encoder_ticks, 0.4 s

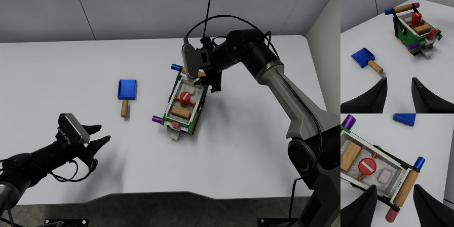R joints 22 112 -100 16 61 -88, 419 -70 191, 19 41 -89, 94 17 28, 48. L joints 11 71 -20 91 -44 -49, 256 193 150, 55 -64 -53, -76 -65 0, 34. Camera 9 2 853, 40 0 -92, -1 -100 -1
2294,3326,914,2228,2742,1049,48,2177,2856,1825,3088,1546,1496,34

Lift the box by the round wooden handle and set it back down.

2222,3315,939,2376,2695,1122,49,2177,2856,1825,3088,1546,1496,34
